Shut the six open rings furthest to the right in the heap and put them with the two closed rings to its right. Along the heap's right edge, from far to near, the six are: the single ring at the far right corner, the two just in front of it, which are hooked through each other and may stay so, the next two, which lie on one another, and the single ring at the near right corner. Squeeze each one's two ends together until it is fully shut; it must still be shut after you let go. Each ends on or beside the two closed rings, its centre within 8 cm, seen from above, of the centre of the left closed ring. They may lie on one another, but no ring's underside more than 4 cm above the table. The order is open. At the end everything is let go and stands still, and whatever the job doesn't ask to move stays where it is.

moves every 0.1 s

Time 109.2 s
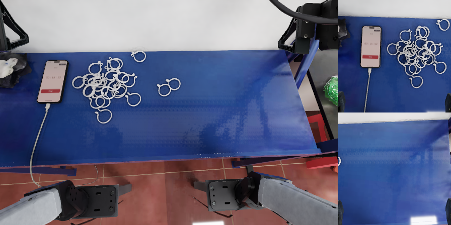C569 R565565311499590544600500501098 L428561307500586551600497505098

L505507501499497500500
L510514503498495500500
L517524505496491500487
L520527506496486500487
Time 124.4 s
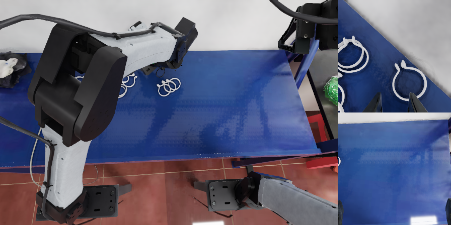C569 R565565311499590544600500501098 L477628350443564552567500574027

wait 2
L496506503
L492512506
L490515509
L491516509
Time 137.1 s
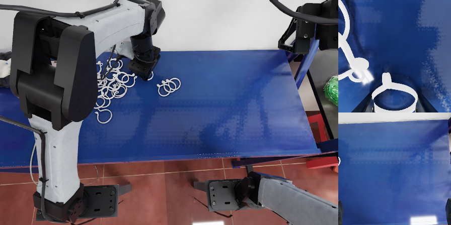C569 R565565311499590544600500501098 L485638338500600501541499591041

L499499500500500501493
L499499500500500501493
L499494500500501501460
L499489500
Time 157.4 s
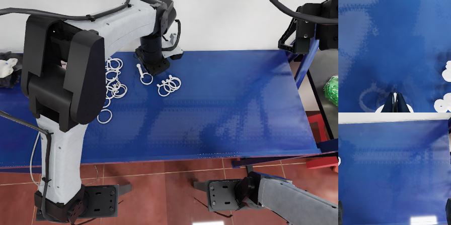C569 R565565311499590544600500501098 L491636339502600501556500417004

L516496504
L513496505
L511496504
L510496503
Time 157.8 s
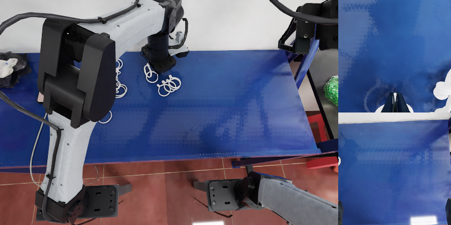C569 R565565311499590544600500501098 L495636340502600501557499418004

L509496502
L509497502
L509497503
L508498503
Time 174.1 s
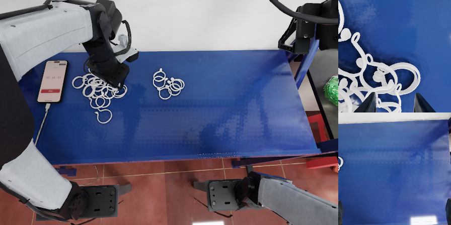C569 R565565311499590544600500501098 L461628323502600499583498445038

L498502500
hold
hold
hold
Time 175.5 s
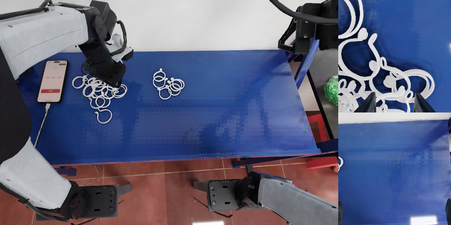C569 R565565311499590544600500501098 L458631325502600503588499452038

L501522499497500500500
L501520499497500501500
L501519499497500501500
L501518499497500501500
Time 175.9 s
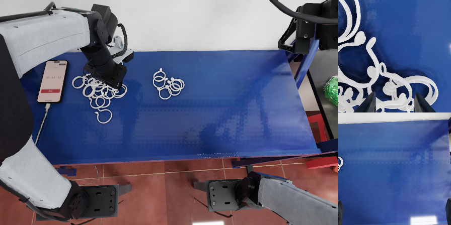C569 R565565311499590544600500501098 L458633326502600503588499453038

L501517498496500500500
L501516497496500500500
L501514497496501500500
L500513497496500501500
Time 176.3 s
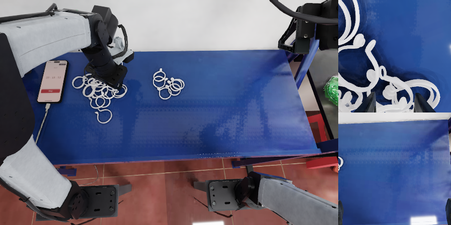C569 R565565311499590544600500501098 L458634326502600503588499453038

L500513497496501501500
L500513497496500501500
L501510497497500500500
L501505499
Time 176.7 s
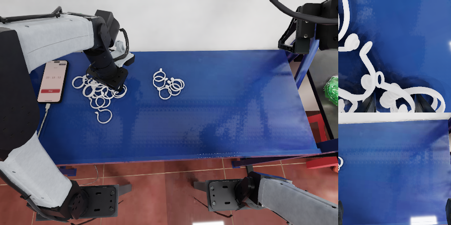C569 R565565311499590544600500501098 L458637325502600500588498453038

hold
hold
hold
L501500499500500500510
L502500499500500500510
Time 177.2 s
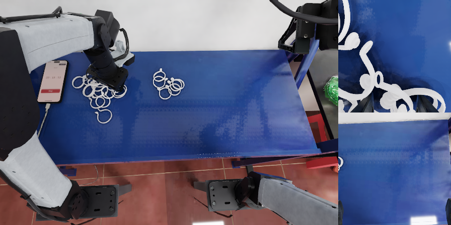C569 R565565311499590544600500501098 L458637325502600500588499453045

L502500498500500500512
L501500498499500500507
L502500497500500500512
L502499498500500500508
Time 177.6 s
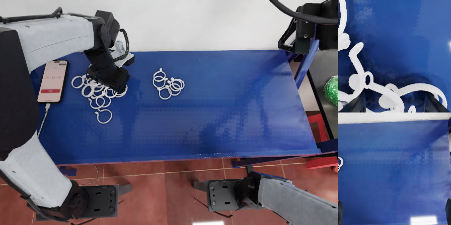C569 R565565311499590544600500501098 L458637325502600500588498453060

L504499497500500500512
L505499497500501500508
L506499496500501500513
L506499496500501500509
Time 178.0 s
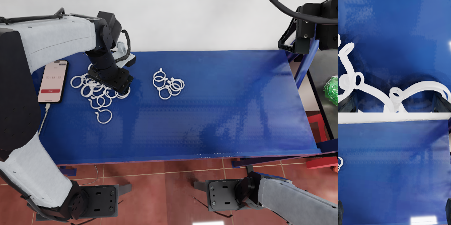C569 R565565311499590544600500501098 L459638324502600500588498453073

L507499495500500500515
L507499495500500500510
L508499494500500500516
L508498494500500500511
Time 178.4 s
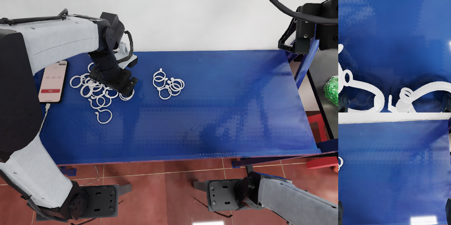C569 R565565311499590544600500501098 L460638324501600500588499453094

L511499492500500499506
L513499491
L511497491
L509495492
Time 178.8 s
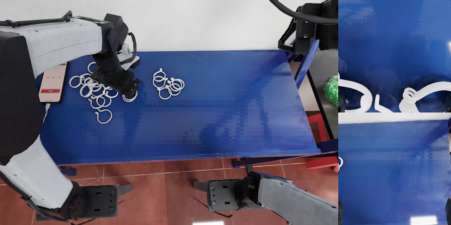C569 R565565311499590544600500501098 L463638323501600500589499454097

L507489494
L505482495
L505473496
L504464498
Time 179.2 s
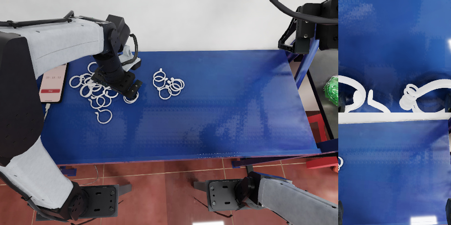C569 R565565311499590544600500501098 L463637321501600498589498454097

L505466502503501499500
L505472503503501499500
L504481500
L503486499
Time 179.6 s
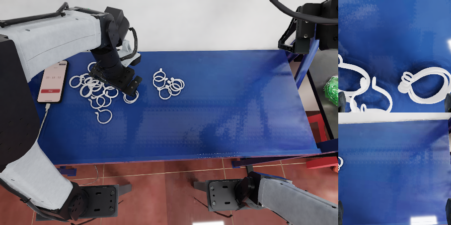C569 R565565311499590544600500501098 L464632322501600498588499453097

L503486501
L503486502503501499500
L503487503503501499500
L502489502
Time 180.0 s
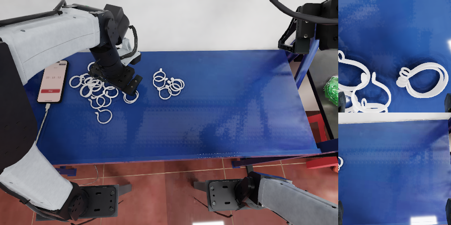C569 R565565311499590544600500501098 L464629322501600500588499453097

L501494502
hold
hold
hold
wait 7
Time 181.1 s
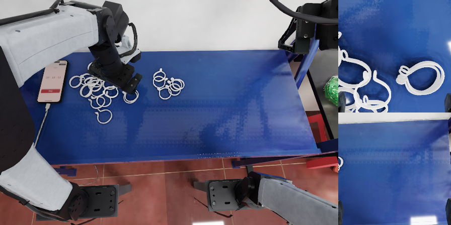C569 R565565311499590544600500501098 L464628322501600500588499453097

L506502497500499500468
L513503494500499500468
L524504489500499500460
L528505485500498500464
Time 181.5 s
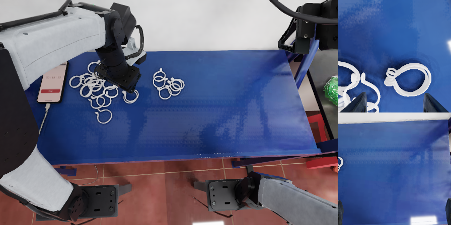C569 R565565311499590544600500501098 L469628320501600500587499451047

L524506485499497500475
L518505487500495500491
L514503490501495500500
L509503493501495500500
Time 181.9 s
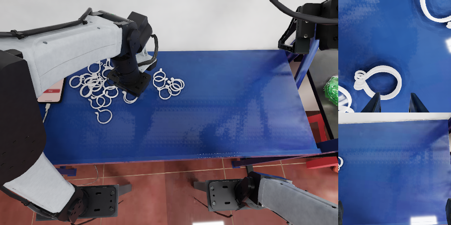C569 R565565311499590544600500501098 L476630316501600499587498451029

L505506495501496500500
L500508499501496500500
L498509498500497500500
L498510498
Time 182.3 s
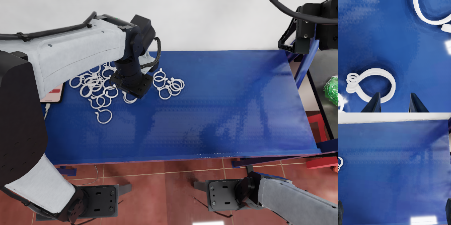C569 R565565311499590544600500501098 L477631316502600500588498453029

L498512498
L498514498
L498514498
L497515497
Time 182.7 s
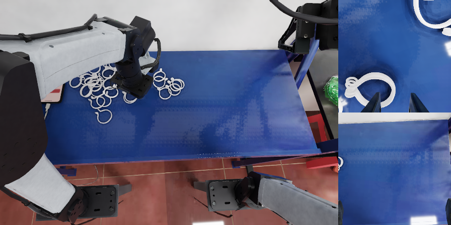C569 R565565311499590544600500501098 L478632316502600501588498453029

L497516496
L497515496
L497513496498498501500
L497512496498498501500
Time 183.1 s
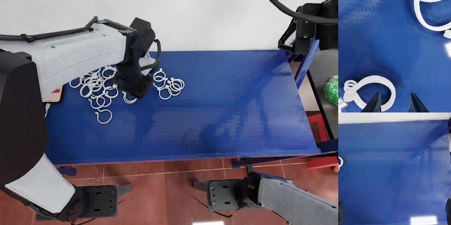C569 R565565311499590544600500501098 L478633316503600502588499453029

L497512495498498501500
L497511495498498502500
L497510496498498502500
L497509497498498501500
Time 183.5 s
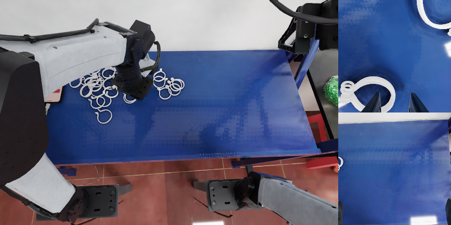C569 R565565311499590544600500501098 L477634316502600501589498454029

L498506498
L498503498
hold
hold
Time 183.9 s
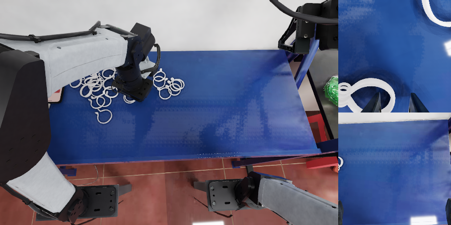C569 R565565311499590544600500501098 L477636315502600500589498454029

hold
hold
L499499500500500501486
L500500500500500501486
L500500500500500500492
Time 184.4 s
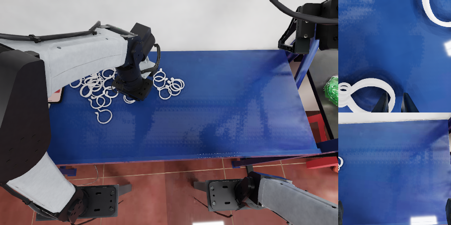C569 R565565311499590544600500501098 L477636315502600500589498455016

hold
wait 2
L500500500500501500494
L500500500500500500494
hold
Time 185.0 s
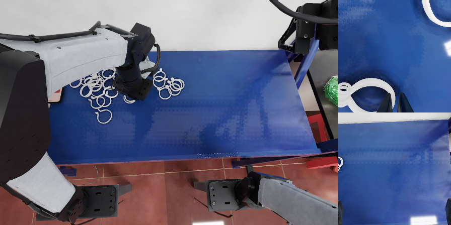C569 R565565311499590544600500501098 L477636315502600500589498455009

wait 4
L500499500
hold
hold
hold
L500499501500500500492
L500499501500500500492
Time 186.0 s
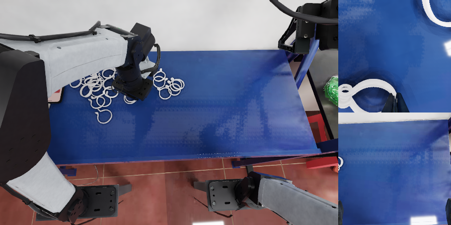C569 R565565311499590544600500501098 L477636315502600500589498455003

hold
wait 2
L501495501
L502490501
L510482497
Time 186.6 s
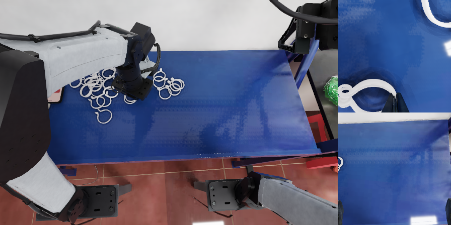C569 R565565311499590544600500501098 L477635315502600500589498455003

L518474493
L530476486
L537478481
L533483481
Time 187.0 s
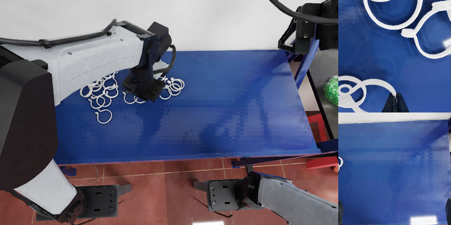C569 R565565311499590544600500501098 L487631312501600499588498452003

L531489483
L527494486501496499498
L525497488501497499498
L522500491501497499498
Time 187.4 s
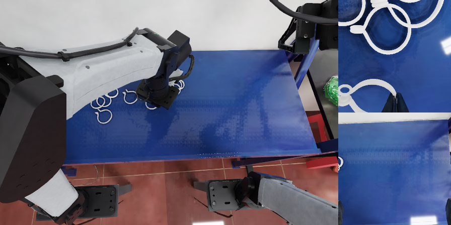C569 R565565311499590544600500501098 L496631306501600500588499452003

L517504494501497500498
L513507497
L510509498
L509509499
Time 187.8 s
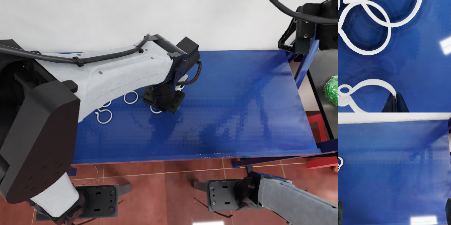C569 R565565311499590544600500501098 L499632304501600499589499453003

L508508499
L508507499
L505509498
L503510498
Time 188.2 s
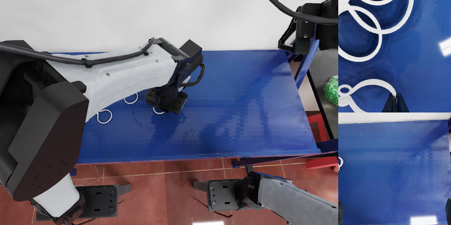C569 R565565311499590544600500501098 L501634304502600500589499454003

L501509499
L500507497
L499506496
L498506496
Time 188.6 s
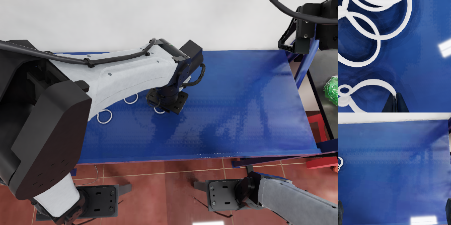C569 R565565311499590544600500501098 L502634305502600501589498454003

L498506496
L498505496
L499504496
L500503497
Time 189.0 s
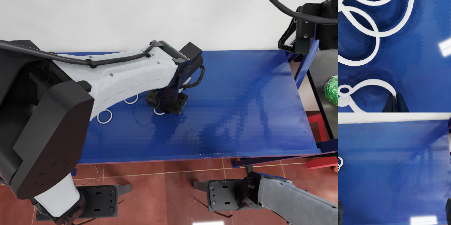C569 R565565311499590544600500501098 L501635304502600500589499454003

L500502499
hold
hold
hold
hold
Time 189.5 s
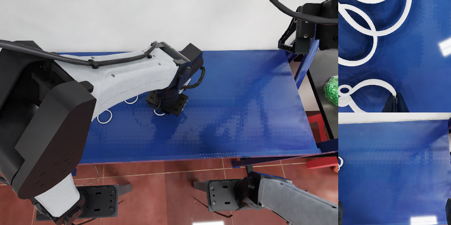C569 R565565311499590544600500501098 L501636304501600500589499454003

L499500501500500500514
L499500500500500500514
L499500500500500500511
hold
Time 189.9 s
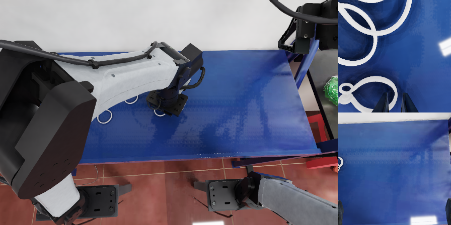C569 R565565311499590544600500501098 L501636304501600499589499454015

hold
hold
L500492501500493500500
L500485500500487500500
L496477503500480499500
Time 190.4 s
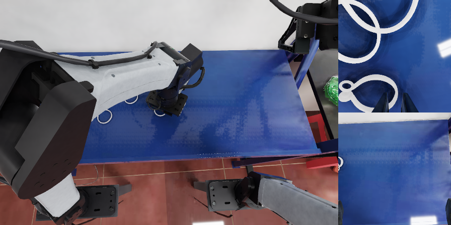C569 R565565311499590544600500501098 L501636303501600499592499460015

L493470506501475499500
L494472506502462499523
L497475505503449498523
L500480503503440498535
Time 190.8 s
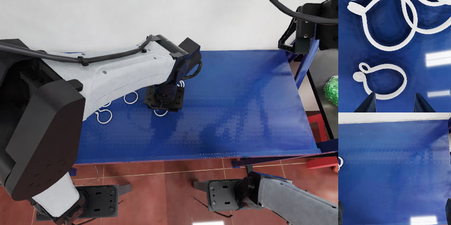C569 R565565311499590544600500501098 L499632304500600499600500495043

L501483503503436499523
L499487504502445499512
L496490506502455498500
L495493507502463498500
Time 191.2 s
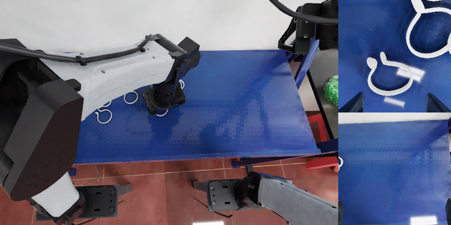C569 R565565311499590544600500501098 L499632304499600499590501544061

L494496507502467498500
L496501504502477498500
L498504502502486499500
L500502502502492498500
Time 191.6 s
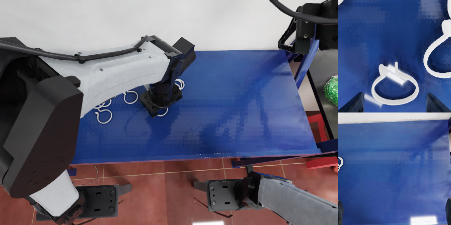C569 R565565311499590544600500501098 L497634305499600500579501562061

L501502503502496498500
L500503502501497499500
L500505501
L500504501
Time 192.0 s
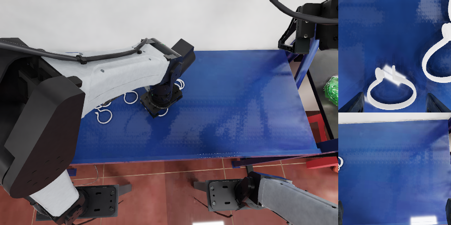C569 R565565311499590544600500501098 L498636305500600501577499564061

L499506500
L499506500
L498505499
L498503499
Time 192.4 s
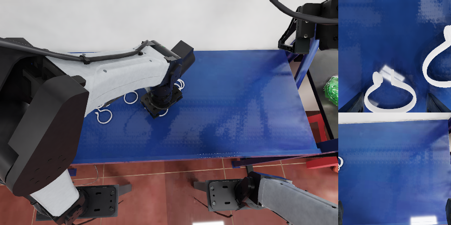C569 R565565311499590544600500501098 L498637306500600502577499564061

L498502499
hold
hold
hold
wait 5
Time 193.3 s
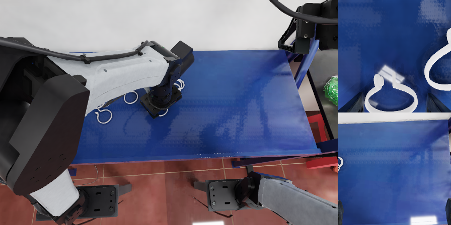C569 R565565311499590544600500501098 L498637306500600501576499565061

L500500499500500500472
L500500499500500500472
L500499499500500500485
L500499500500500500493
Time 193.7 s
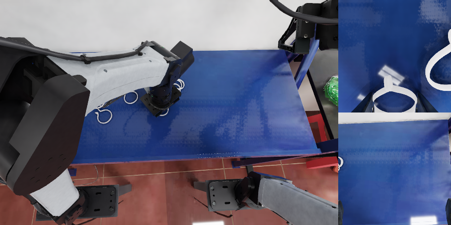C569 R565565311499590544600500501098 L498637306500600501576499565041

L500499500500501500493
L500499500500501500493
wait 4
L500499500500500500514
L500499500500500500514
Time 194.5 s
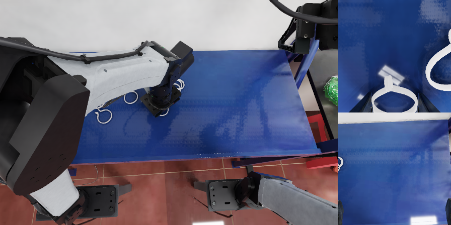C569 R565565311499590544600500501098 L498637306500600501576499565044

L500499500500500500510
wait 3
L501494501
L500488501
L492476505
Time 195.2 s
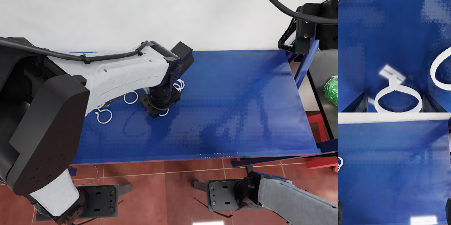C569 R565565311499590544600500501098 L497637305499600500576501565054

L485464510501499499500
L474461516502498498500
L467464518503499498500
L465473515
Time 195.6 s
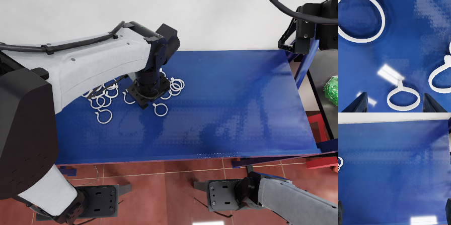C569 R565565311499590544600500501098 L489630309499600500574501568054

L468484512501501499507
L474491511502502499507
L479494510502502499500
L483495509503502499500
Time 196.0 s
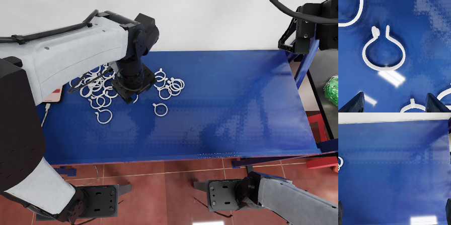C569 R565565311499590544600500501098 L479628313499600499572501569060

L486495507503502499500
L490495506503502499500
L492496506503502498507
L494497506504502498507
